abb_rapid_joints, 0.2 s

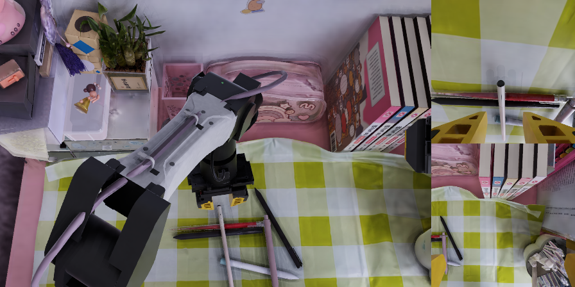R joints -12 78 97 -84 -7 -11, 274 -270 305, 44 3 -90, 1 -100 -3, 94. L joints -32 123 94 -77 12 -38, 277 18 55, -32 -4 -95, 13 -99 0, 27. Camera 61 31 813, 39 -1 -92, -2 -100 0
T_ROB_R: MoveAbsJ [-12.4,77.6,97.0,-84.4,-6.5,-10.6], vmax, fine, tool0;
T_ROB_R: g_MoveTo 94.0;
T_ROB_L: MoveAbsJ [-32.2,122.5,94.5,-76.6,12.1,-37.6], vmax, fine, tool0;
T_ROB_L: g_MoveTo 27.0;

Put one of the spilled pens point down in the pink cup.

T_ROB_L: MoveAbsJ [-32.5,124.7,90.0,-72.9,12.0,-38.4], vmax, fine, tool0;
T_ROB_L: g_MoveTo 27.6;
